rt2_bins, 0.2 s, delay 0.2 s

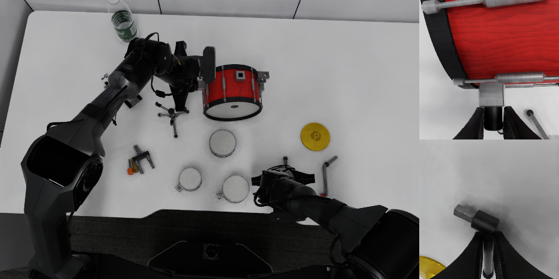R 245 -172 17, 27 -31 -91, -6 94 -34, 7. L 451 82 103, 18 -29 -94, -98 -7 -17, 15. Camera 100 16 864, 27 2 -96, 6 -100 0

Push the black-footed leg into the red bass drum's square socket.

0 126 125 145 132 126 124 255 128 133 123 116 126 128 255
